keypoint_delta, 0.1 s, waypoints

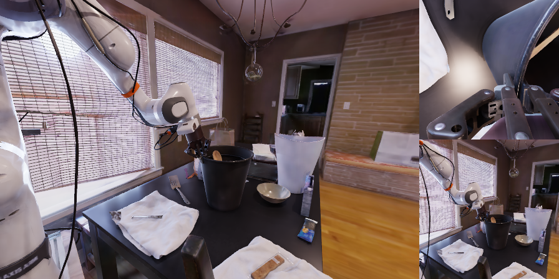R -27 256 720, 27 94 20, 77 -33 55, 11. Camera 510, 0 22 98, 100 -1 0

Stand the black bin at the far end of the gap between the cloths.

R501461491509497504491504492
